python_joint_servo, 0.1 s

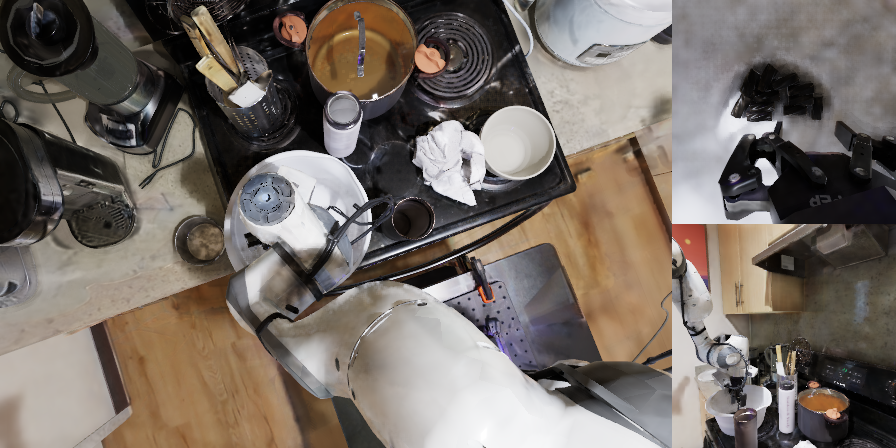R joints 35 14 -6 -139 14 151 16, 420 250 81, -7 9 -99, 0 100 9, 73. Camera 351 167 916, 6 -3 -100, -37 -93 0
arm.servo_j([0.612, 0.236, -0.100, -2.422, 0.244, 2.629, 0.284])
arm.gripper.move(0.073)

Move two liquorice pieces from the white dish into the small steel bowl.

arm.servo_j([0.595, 0.342, -0.074, -2.390, 0.281, 2.702, 0.237])
arm.gripper.move(0.072)
